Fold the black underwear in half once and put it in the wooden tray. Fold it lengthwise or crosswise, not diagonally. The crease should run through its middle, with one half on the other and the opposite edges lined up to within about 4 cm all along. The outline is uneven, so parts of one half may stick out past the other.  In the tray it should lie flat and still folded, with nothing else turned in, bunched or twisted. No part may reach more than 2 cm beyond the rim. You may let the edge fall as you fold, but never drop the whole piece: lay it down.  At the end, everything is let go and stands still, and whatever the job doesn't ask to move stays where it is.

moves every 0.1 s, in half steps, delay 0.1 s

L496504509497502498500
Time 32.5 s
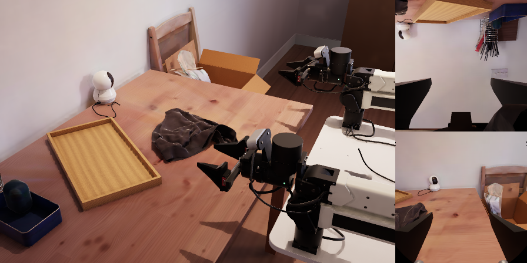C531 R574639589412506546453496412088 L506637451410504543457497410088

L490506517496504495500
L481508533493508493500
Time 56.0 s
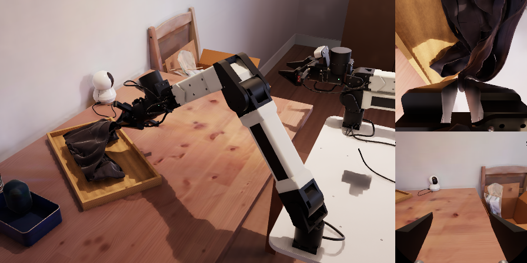C531 R574639589412506546453496412088 L441659522422555530437435457009

L509528501
L506522502500498497492
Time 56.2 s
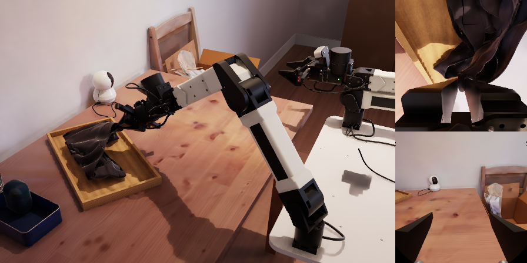C531 R574639589412506546453496412088 L441660522422555530437435457009

L506524502
L509526501
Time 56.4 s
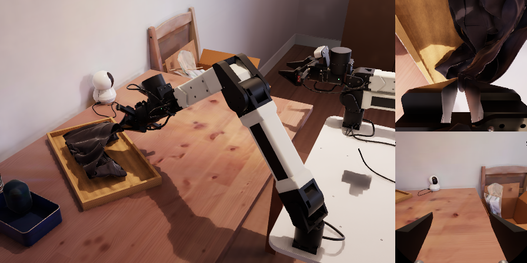C531 R574639589412506546453496412088 L442661522422555530438435456009

L510528503
L508524503
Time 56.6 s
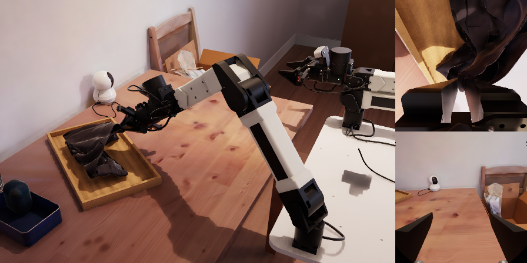C531 R574639589412506546453496412088 L442662522422554530438435456009

L506522502
L506520499
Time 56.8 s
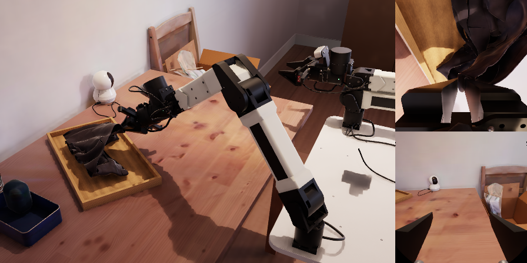C531 R574639589412506546453496412088 L442662523421554530439435456009

L504518498
L504518498
L506518499
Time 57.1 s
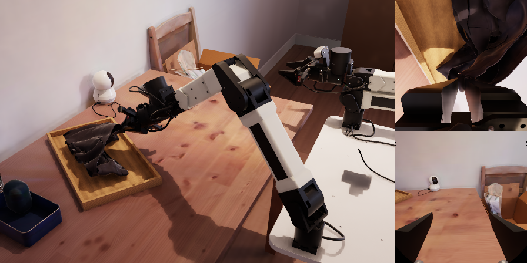C531 R574639589412506546453496412088 L442662523421554529439435456009

L506516499
L504512498
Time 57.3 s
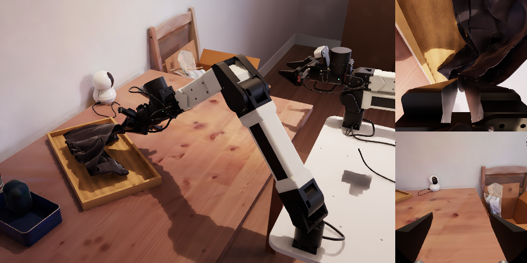C531 R574639589412506546453496412088 L442663523421555529438435456009

L503510500
L503508500
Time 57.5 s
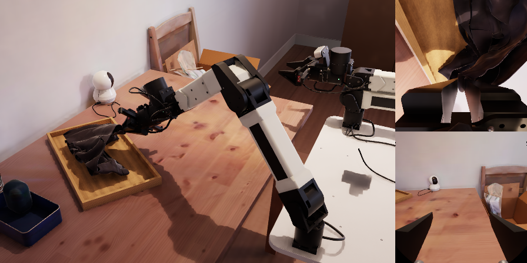C531 R574639589412506546453496412088 L443664523422555529438435456009

L501506498
L501504498
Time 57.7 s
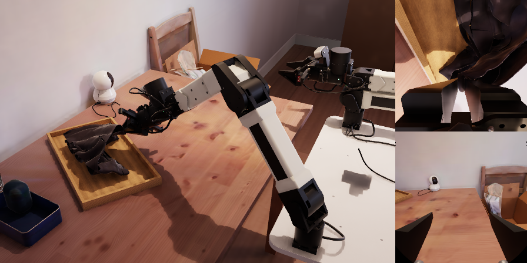C531 R574639589412506546453496412088 L443664523422555529438435456009

hold
hold
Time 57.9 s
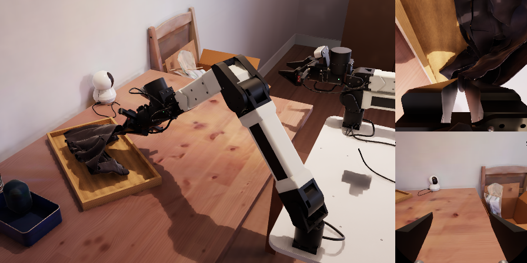C531 R574639589412506546453496412088 L443664522422556529437435456009

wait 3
L504498501501500498532
L510494500501500498532
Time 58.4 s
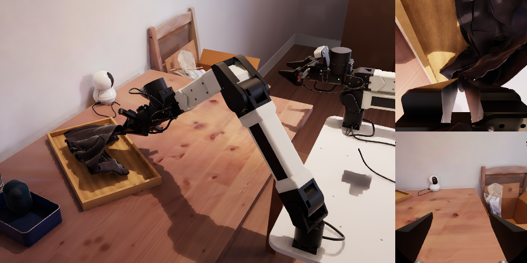C531 R574639589412506546453496412088 L443665522423556529437436456013

L518480503502498501523
L520460507505498506505
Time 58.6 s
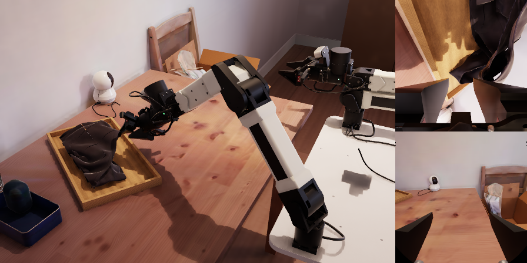C531 R574639589412506546453496412088 L445667522425560529434438458038

L534440507507498507500
L544436504507498507500
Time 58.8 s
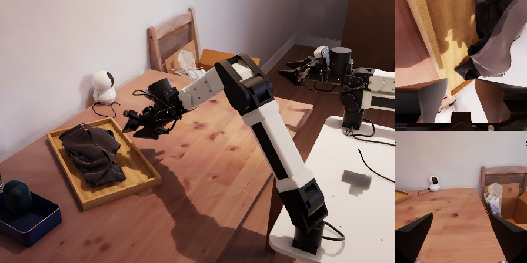C531 R574639589412506546453496412088 L449666522426560530433438458040

L559432503509498504500
L570430501510500503500
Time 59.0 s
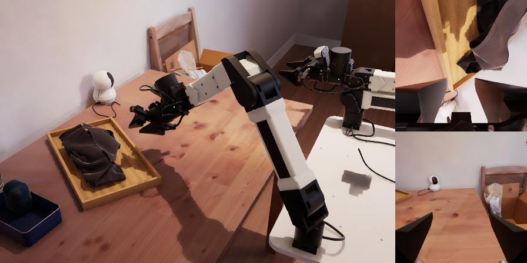C531 R574639589412506546453496412088 L454662523426560531433439458040

L582426499514500500505
L588426497517500497505
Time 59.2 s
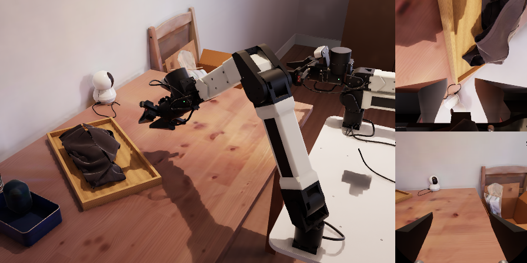C531 R574639589412506546453496412088 L463657523428561533431441457041

L590428495518500496505
L588430494518502496500
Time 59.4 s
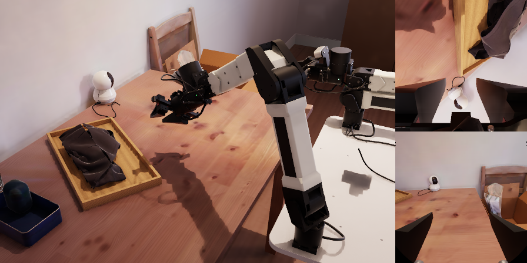C531 R574639589412506546453496412088 L472652522430562536429445456045

L574440496517502497500
L560446499517500497500
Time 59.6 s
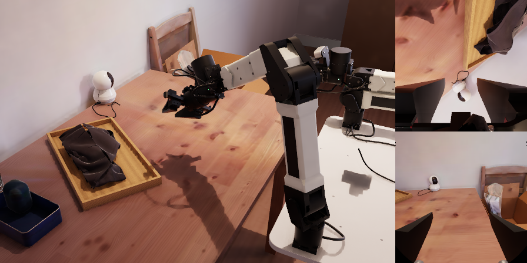C531 R574639589412506546453496412088 L481648522432562540427449455047

L540456499513500499500
L526462501512500501500
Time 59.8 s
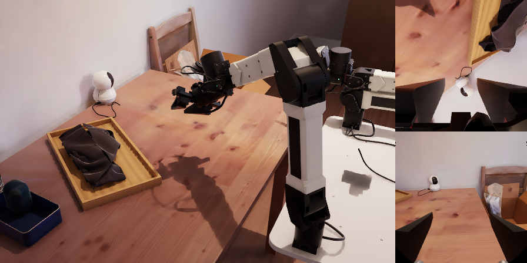C531 R574639589412506546453496412088 L487645521434563542425452454047

L509470501508498503500
L500474503507498505500
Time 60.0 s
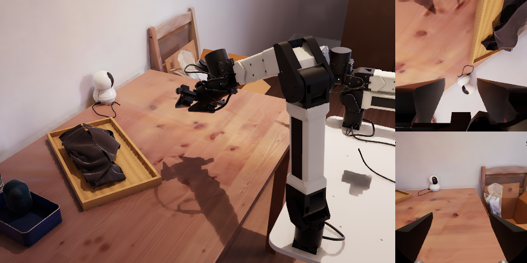C531 R574639589412506546453496412088 L490644521436563543424454454047

L495474504505498506500
L494472505507498507500
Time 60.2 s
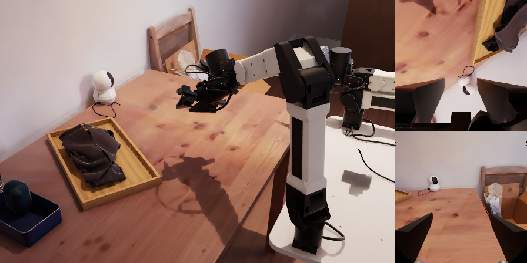C531 R574639589412506546453496412088 L490644521436564543424454454047

L494472505507498507500
L494472505507498507500
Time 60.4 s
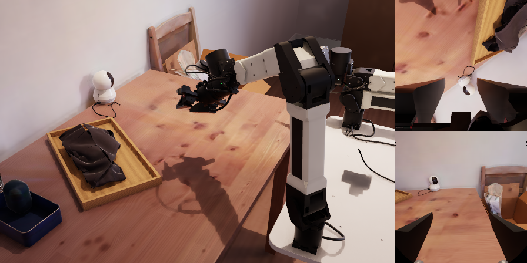C531 R574639589412506546453496412088 L490644521436563543424454454047

L492476504505498506500
L493484503504498505500
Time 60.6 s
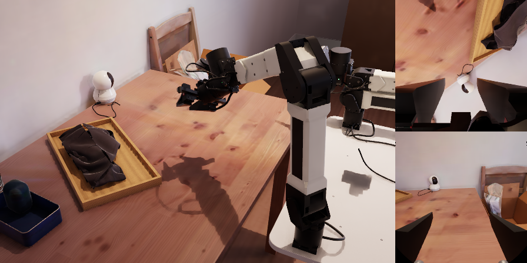C531 R574639589412506546453496412088 L490642521434561544425454452047

L497492500
L498496499
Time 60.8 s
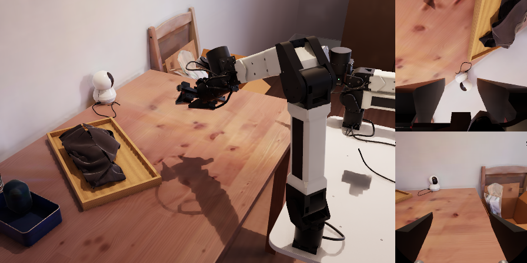C531 R574639589412506546453496412088 L489641521433560544426454451047

hold
hold
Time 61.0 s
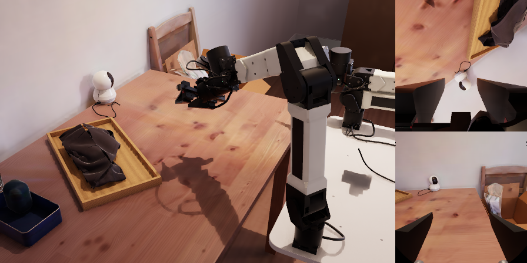C531 R574639589412506546453496412088 L489640521433560544426454451047

hold
hold
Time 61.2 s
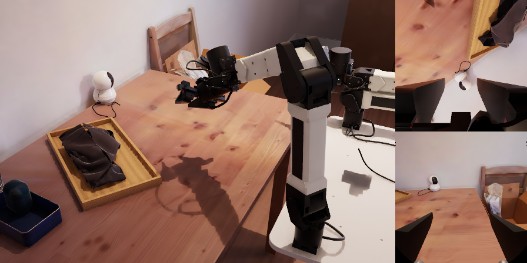C531 R574639589412506546453496412088 L489640521433560544426453451047

hold
hold
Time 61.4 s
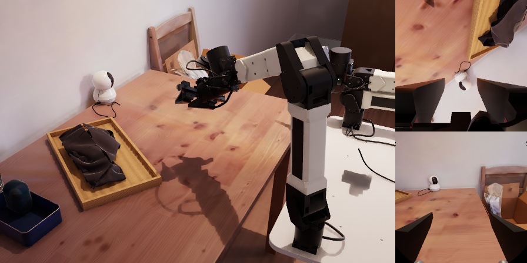C531 R574639589412506546453496412088 L489641521433560544426453452047

hold
hold
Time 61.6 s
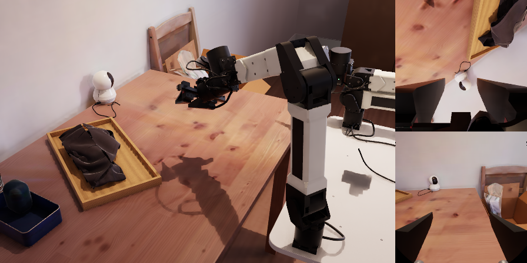C531 R574639589412506546453496412088 L489641521433560544426453452047

hold
hold
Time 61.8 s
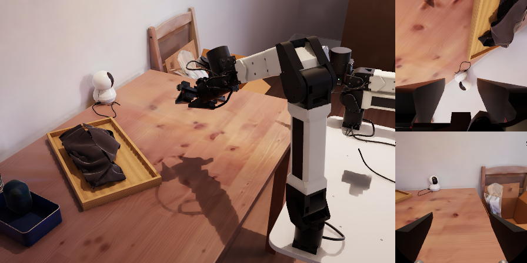C531 R574639589412506546453496412088 L489641521433560544426453452047

hold
hold
